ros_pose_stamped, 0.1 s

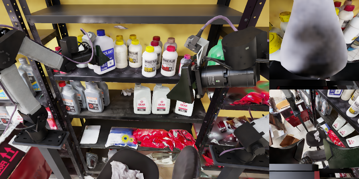R 24 -121 172, 41 84 -37, 88 -46 -8, 63. L 404 216 88, 81 -58 -7, -58 -81 2, 59. Camera -381 -48 460, 80 10 -59, 12 -99 -1
right_pose: {position: {x: 0.0236, y: -0.1211, z: 0.1718}, orientation: {x: -0.718, y: -0.410, z: -0.464, w: 0.318}}
right_gripper: {position: 0.0631}
left_pose: {position: {x: 0.4043, y: 0.2161, z: 0.0883}, orientation: {x: 0.697, y: -0.218, z: 0.648, w: 0.217}}
left_gripper: {position: 0.0591}

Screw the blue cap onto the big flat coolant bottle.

right_pose: {position: {x: 0.0224, y: -0.1210, z: 0.1734}, orientation: {x: -0.717, y: -0.409, z: -0.465, w: 0.321}}
right_gripper: {position: 0.0634}
left_pose: {position: {x: 0.3990, y: 0.2132, z: 0.0843}, orientation: {x: 0.681, y: -0.226, z: 0.659, w: 0.226}}
left_gripper: {position: 0.0184}
